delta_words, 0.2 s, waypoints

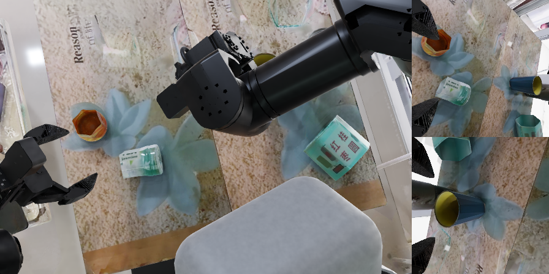R 104 943 302, 39 89 23, -53 2 85, 92. L -232 958 145, 55 72 43, 57 5 -82, 92. Camera 1103, 0 98 18, 100 0 0

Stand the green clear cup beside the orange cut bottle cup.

R left 5 up 19 away 1 tipaway 1 L right 34 down 32 near 4 tipnear 3 cw 15 tipleft 3
